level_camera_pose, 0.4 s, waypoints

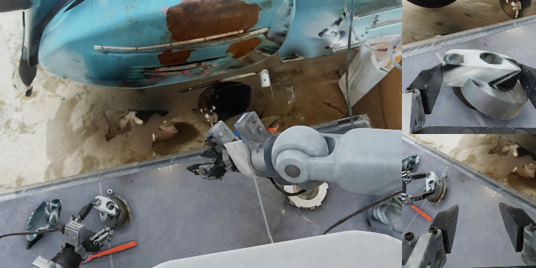R -10 985 260, -61 78 16, 60 31 74, 46. L -239 1151 185, 40 41 82, 92 -17 -36, 73. Camera 1191, 0 95 31, 100 0 0
R498746315439578516560531574046 L440788296540541582592483464073

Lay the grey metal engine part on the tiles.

R498746315439578516560531574048 L440788296540541582592483464032
